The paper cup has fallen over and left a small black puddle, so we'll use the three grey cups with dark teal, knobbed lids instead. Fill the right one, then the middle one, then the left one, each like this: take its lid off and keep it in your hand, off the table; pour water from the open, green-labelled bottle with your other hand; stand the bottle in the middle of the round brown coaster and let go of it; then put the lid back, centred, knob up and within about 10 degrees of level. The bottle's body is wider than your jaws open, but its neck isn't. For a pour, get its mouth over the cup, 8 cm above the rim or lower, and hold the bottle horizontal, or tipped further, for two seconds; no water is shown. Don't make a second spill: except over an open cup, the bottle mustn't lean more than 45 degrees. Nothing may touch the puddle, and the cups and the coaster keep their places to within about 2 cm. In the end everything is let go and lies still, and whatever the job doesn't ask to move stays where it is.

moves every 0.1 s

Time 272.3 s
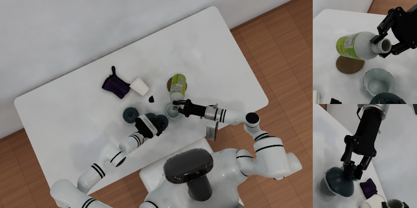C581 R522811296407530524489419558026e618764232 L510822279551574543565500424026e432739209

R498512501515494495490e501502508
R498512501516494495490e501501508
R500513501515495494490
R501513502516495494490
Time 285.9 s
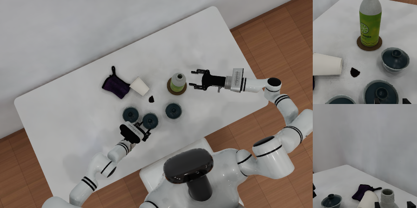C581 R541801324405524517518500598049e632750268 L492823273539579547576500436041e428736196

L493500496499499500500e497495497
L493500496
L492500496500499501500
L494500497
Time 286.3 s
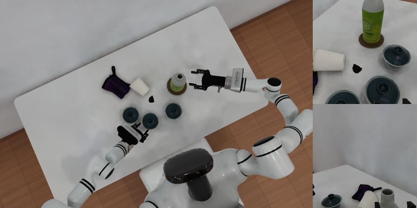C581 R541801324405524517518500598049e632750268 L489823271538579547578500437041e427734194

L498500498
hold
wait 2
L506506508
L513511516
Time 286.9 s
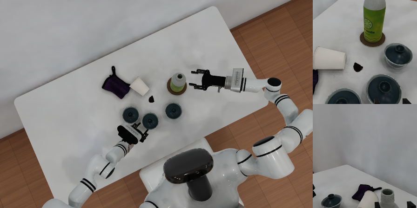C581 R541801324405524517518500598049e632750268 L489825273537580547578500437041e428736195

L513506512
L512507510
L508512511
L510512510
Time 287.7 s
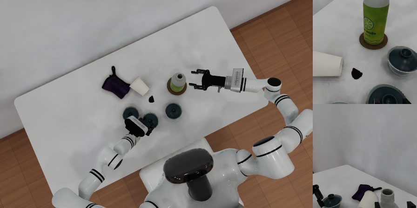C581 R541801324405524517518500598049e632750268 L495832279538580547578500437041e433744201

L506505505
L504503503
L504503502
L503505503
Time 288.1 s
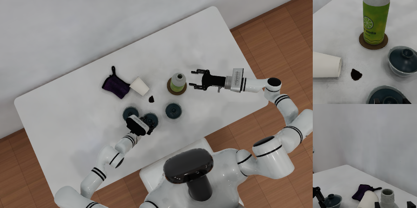C581 R541801324405524517518500598049e632750268 L496834280538580547578500437041e434745203

L504503503
L503501502500500500493
L501500501500500500493
L500500501500500500486
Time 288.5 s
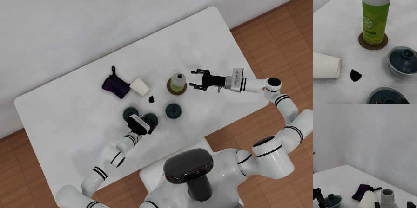C581 R541801324405524517518500598049e632750268 L497835281538580547578500437033e435746203

L500500501500500500486
L500500501500500500486
L501500501500500500486
L501500500500500500493
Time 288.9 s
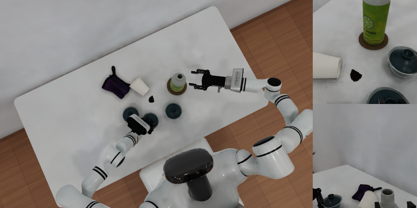C581 R541801324405524517518500598049e632750268 L497835281538580547578500438026e435746203

L500500500500500500493
L500500500500500500493
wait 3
R486504503 L500491499500500500490
R472508506 L499483498
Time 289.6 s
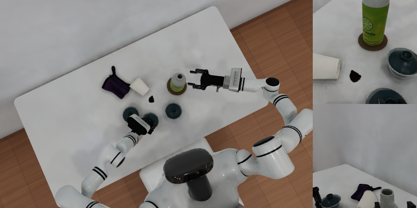C581 R538802325405525517518500598049e631751269 L497832281538580547578499438026e434745203

R476505504 L498488500
R482503503 L493485492
R481505504 L491476483
R482504502 L489481485
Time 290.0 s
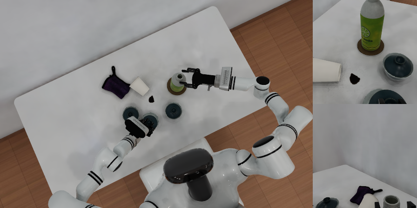C581 R531804327405525517518500598049e627753271 L496825278539579548578500437026e431741200

R488502501 L486492480
R492502501 L486495477500500500490
R493502501 L486498477
R494502501 L488499481
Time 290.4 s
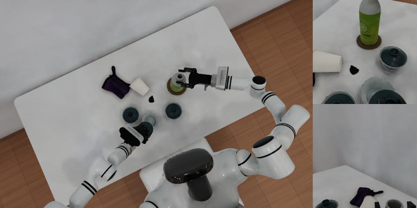C581 R527804327405524517518500598049e625754272 L491822270538579547578500437026e428736192

R496501500 L493499489
R498501500500500500490 L495500491
R499500499500500501490 L496500490500501500490
R499500499500500501481 L495502489
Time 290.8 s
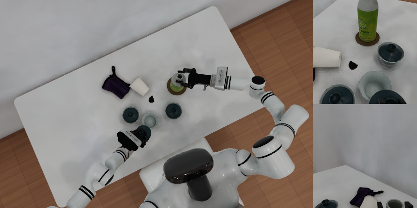C581 R527805327405524517518500598038e625755273 L489822266538579547577500436026e426733188

R499500500500500500481 L495501492
R499500501500500500481 L496500492
R500500500500500500482 L497500492
R500500500500500500482 L496501492
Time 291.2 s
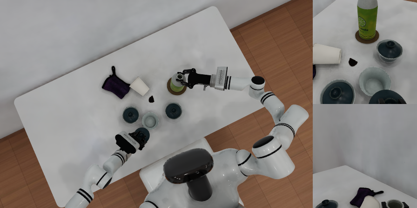C581 R526805327405524517518500598026e624755273 L487822263538579547577500436026e426731186

R500500500500500500490 L497501493
R500500500500500500490 L498501496
R500500500500500500490 L500500498
hold
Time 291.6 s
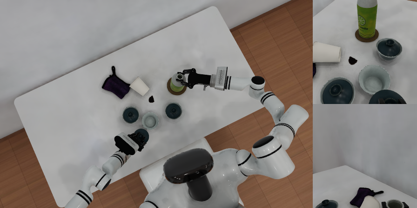C581 R526805327405524517518500598026e624755273 L487822262538579547577500436026e426730185

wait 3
R497489496501499500490
R494479493502499500490
R488481482506496499490
R484489474509495498490
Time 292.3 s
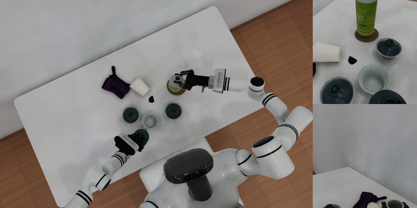C581 R522799322404524515514494599026e628753271 L487822262538579547577500436026e426730185

R481491471509494499490
R480491472509495499490
R478492471509494499490
R478492470510494499490
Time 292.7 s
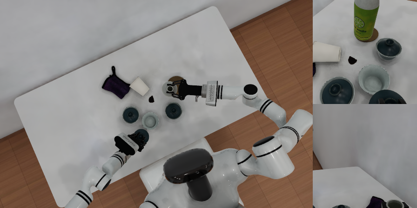C581 R515796312404525511506482598026e629753268 L487822262538579547577500436026e426730185

R486494481507496499490
R486493480507496500490
R482494476510495499490
R479492471510494499490
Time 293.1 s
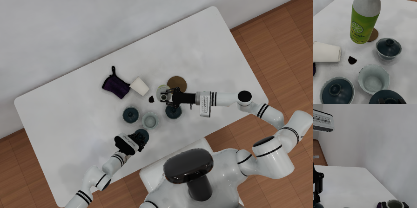C581 R507794301404525507498467595026e629754267 L487822262538579547577500436026e426730185

R479490474512493499490
R478490473514492499490
R483492479511494500490
R483497480512494500490
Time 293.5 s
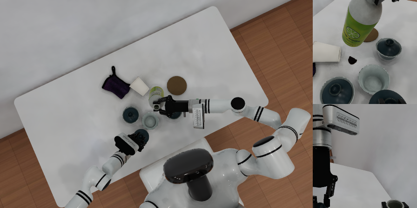C581 R501791292403526503490454588026e628754269 L487822262538579547577500436026e426730185

R480502476516493499490
R481502476517491499490
R484502483517491499490
R490505492517492499490
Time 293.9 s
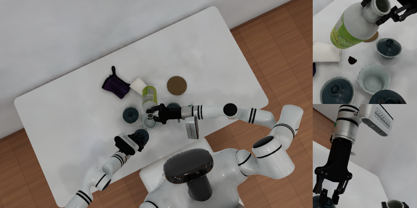C581 R494794283404528497478432570026e624756272 L487822262538579547577500436026e426730185

R495506497518492499490
R498512500517493498490
R498515499517493498490
R498519500517493499490
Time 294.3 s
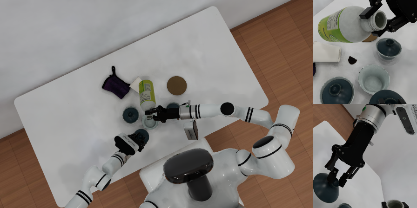C581 R493799283405532495470417546026e621758271 L487822262538579547577500436026e426730185

R498521500517493499490
R499524498515494498490
R499523498516494498490
R499524499517494498490
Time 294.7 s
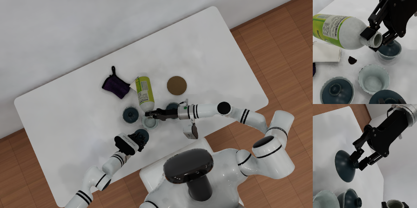C581 R493809283407536495464409519026e617763267 L487822262538579547577500436026e426730185

R498524499516494499490
R498523499516495498490
R498522498515496498490
R499513498509497499490
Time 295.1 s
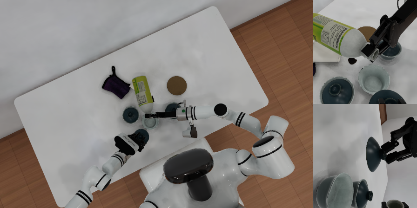C581 R493818283408539497461408495026e613766262 L487822262538579547577500436026e426730185

R499512498507498499490
R499513499510497499490
R499513499508498499490
R499509499506499499490
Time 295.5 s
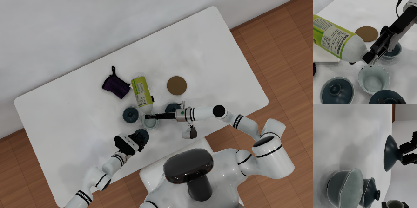C581 R493823283409541499460410482026e611768260 L487822262538579547577500436026e426730185

R499507498505499499490
R499507499505499499490
R499508499505499499490
R499507499505499499490
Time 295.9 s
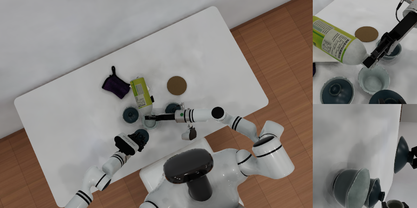C581 R492826283409542500459412475026e610769258 L487822262538579547577500436026e426730185

R500506500504499500490
R500504500
R499501498e501499504
R499499498e502498505
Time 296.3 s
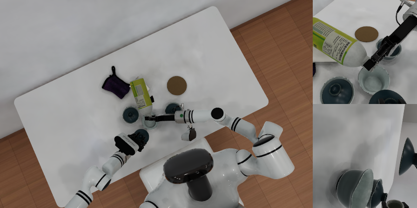C581 R492827283409542501459413472026e609769258 L487822262538579547577500436026e426730185

hold
hold
hold
hold
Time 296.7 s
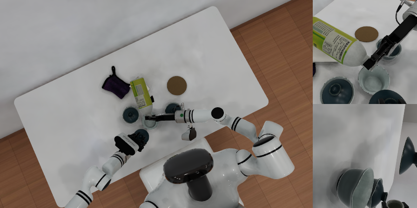C581 R492827283409542501459413472026e609769258 L487822262538579547577500436026e426730185

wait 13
R500493500495501500490
R500486500490502501490
R501480502487503502490
R501478501484504502490
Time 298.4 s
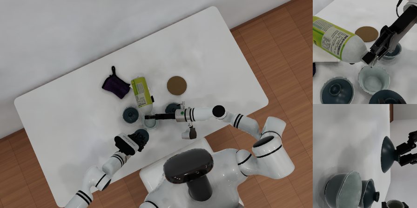C581 R492822283409540498460409486025e612767262 L487822262538579547577500436026e426730185

R501476501484504502490
R502477501484504502490
R502477501484504501490
R502477500483504501490
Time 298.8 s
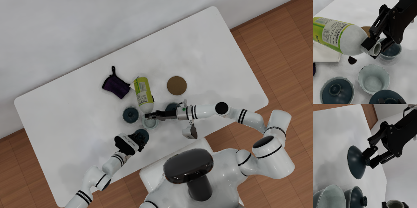C581 R492812282407537494463408513025e616763268 L487822262538579547577500436026e426730185

R501476502484505501490
R502477501484505501490
R501477501485505501490
R501479501484506501490
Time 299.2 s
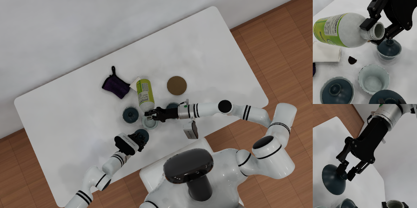C581 R493801282406533492467416542025e620757274 L487822262538579547577500436026e426730185

R501479501484506501490
R502481500483507501490
R502486501484507501490
R502490501484507501490
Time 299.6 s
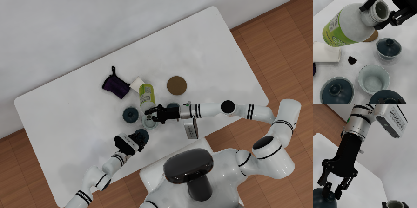C581 R493794282405530493473427563025e622754277 L487822262538579547577500436026e426730185

R506493507484507501490
R511494512483507501490
R516496520483508501490
R520497523483508500490
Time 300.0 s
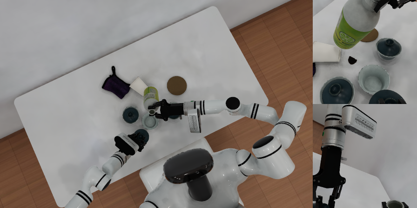C581 R497790288404526497483447583025e626753275 L487822262538579547577500436026e426730185

R523503527484508500490
R524507528485508500490
R518508520489506500490
R517507520491505501490
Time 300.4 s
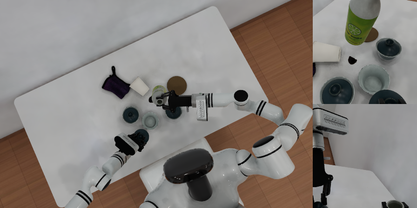C581 R504791297403526501491462592025e629751272 L487822262538579547577500436026e426730185

R520508525489506501490
R521510526488506500490
R521509525489505501490
R521508528490506501490
